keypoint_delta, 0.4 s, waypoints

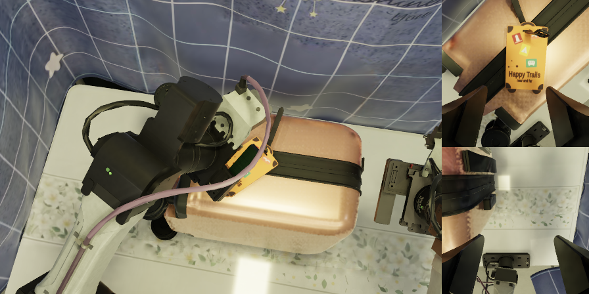R 314 747 166, 9 87 48, 98 -1 -18, 87. L 1 688 237, 54 75 38, 60 -2 -80, 73. Camera 1062, 0 94 35, 100 0 0

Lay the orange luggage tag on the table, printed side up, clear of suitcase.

L536499504503493502517489500
